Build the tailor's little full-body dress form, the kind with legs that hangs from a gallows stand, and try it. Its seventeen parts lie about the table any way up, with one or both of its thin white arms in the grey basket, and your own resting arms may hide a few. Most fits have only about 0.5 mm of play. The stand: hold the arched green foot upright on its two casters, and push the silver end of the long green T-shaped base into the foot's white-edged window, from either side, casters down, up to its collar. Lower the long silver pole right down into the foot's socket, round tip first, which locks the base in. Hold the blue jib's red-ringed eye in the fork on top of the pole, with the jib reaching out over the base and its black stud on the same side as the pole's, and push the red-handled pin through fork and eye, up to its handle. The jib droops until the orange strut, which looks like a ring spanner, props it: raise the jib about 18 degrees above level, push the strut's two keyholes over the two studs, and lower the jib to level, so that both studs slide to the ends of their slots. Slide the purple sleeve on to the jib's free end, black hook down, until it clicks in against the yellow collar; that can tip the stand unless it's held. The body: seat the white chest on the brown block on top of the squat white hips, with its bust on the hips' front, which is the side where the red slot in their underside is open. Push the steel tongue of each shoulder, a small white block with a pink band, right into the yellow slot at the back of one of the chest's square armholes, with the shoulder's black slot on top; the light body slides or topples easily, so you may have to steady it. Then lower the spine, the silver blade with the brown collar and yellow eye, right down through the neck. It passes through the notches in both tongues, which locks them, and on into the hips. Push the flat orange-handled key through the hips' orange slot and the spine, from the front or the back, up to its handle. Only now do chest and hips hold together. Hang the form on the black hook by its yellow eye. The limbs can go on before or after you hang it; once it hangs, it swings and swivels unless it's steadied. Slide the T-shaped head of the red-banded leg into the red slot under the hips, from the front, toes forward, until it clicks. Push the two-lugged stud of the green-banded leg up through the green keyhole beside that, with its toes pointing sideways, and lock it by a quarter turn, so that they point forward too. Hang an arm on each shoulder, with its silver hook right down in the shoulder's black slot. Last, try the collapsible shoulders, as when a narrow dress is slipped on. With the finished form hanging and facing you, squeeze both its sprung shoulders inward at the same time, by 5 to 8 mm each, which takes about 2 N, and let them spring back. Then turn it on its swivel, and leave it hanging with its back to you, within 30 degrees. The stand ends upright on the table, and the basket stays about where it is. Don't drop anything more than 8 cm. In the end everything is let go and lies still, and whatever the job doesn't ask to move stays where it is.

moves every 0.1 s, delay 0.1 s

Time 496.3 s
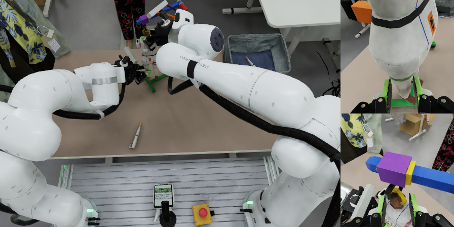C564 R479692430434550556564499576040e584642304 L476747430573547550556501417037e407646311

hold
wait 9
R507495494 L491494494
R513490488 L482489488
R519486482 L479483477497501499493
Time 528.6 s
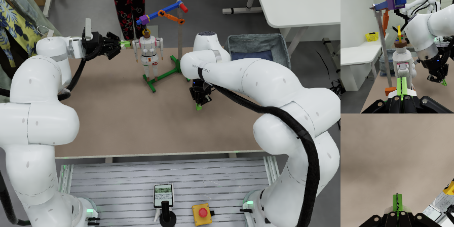C564 R530762385494590456550465421000e580648317 L462702428600500508508501400000e413650317

R463479508486537509500e507502509
R465474514483535510500
R464471518482534511500
R467465525480533511500
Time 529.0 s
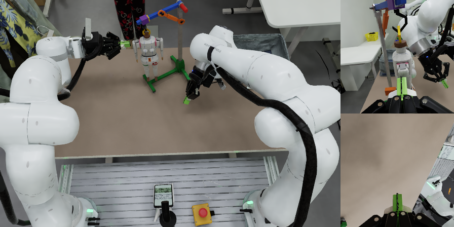C564 R513750391451572451504446416000e583649321 L462702427600500508508501400000e413650317

R471462528479533511500
R476456534477531513500
R479455537477529514500
R487451542476527515500
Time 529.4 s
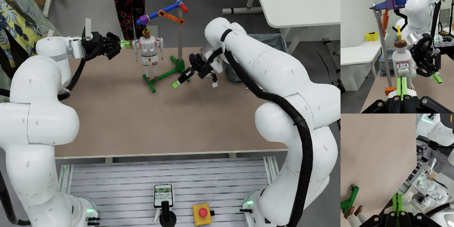C564 R502732405419545463480419444000e584650323 L462702427600500508508501400000e413650317

R492449544476525516500
R500448545476522517500
R504449546476520518500
R506457539481515516500
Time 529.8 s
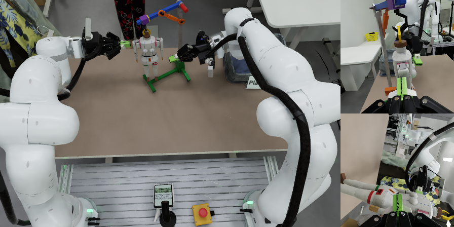C564 R501709424402513484489402485000e586651326 L462702427600500508508501400000e413650317

R505466531486511513500
R492483516492506507500
R482495506497502503500
R484501501
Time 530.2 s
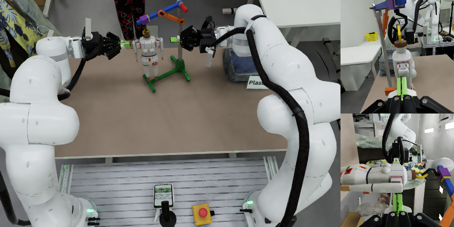C564 R499701432400500493500400499000e587651327 L462702427600500508508501400000e413650317

R496500502
R504499502
hold
hold
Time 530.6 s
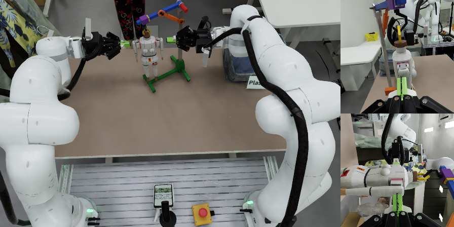C564 R498700432400500493500400499000e586652328 L462702427600500508508501400000e413650317

hold
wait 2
R497501500500498500500 L502498498499498501500
R493501499499497500500 L504497496499497501500
R494501500499497501500 L504496496
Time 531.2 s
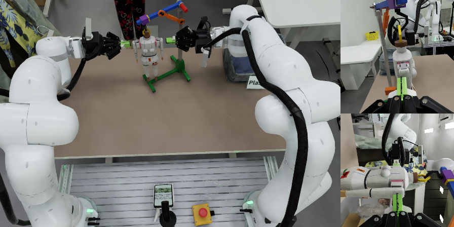C564 R496701432400500491500400500000e585652328 L463701427599501510510500401000e413650316

R496500500 L502500498
R498499500 L502502500
R496498500 L504500500
R495499500 L505499500
